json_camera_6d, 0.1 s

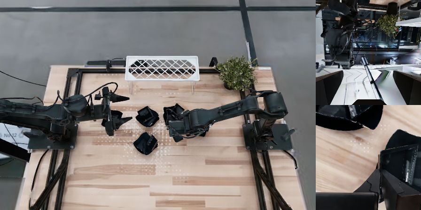R 149 106 1037, 2 13 99, 90 -44 4, 2. L -115 13 865, 98 -13 14, -18 -88 45, 80. Camera 1049, 0 -41 -91
{"right": {"position": [0.149, 0.106, 1.037], "rotation": [-0.444, -0.887, 0.128, 0.896, -0.443, 0.040], "gripper": 0.002}, "left": {"position": [-0.115, 0.013, 0.865], "rotation": [-0.066, 0.465, 0.883, -0.182, -0.876, 0.447], "gripper": 0.080}}

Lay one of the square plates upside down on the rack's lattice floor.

{"right": {"position": [0.140, 0.092, 1.010], "rotation": [-0.380, -0.914, 0.141, 0.922, -0.363, 0.131], "gripper": 0.000}, "left": {"position": [-0.077, 0.004, 0.884], "rotation": [-0.095, 0.430, 0.898, -0.100, -0.901, 0.421], "gripper": 0.080}}
